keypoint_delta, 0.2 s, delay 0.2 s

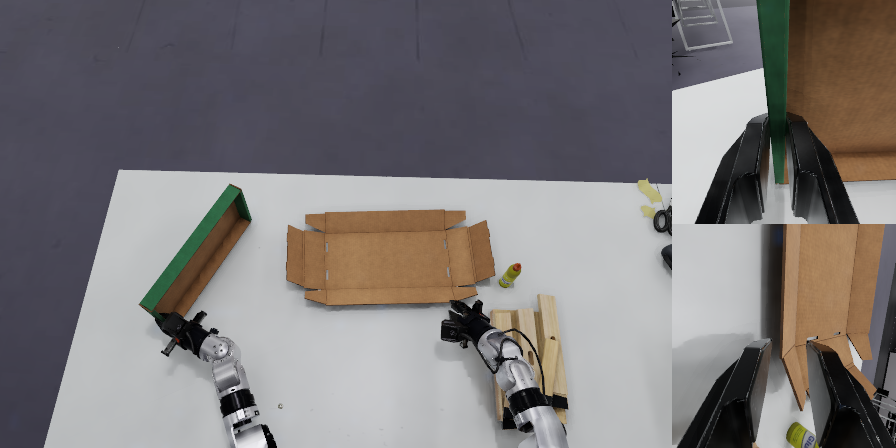R 236 1080 331, -35 65 68, 0 -72 69, 22. L -389 1047 301, -84 24 48, 49 0 87, 9. Camera 1137, -2 89 45, 100 2 0

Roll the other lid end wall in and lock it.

R501527520502500500501507494 L500508500497502493506502508
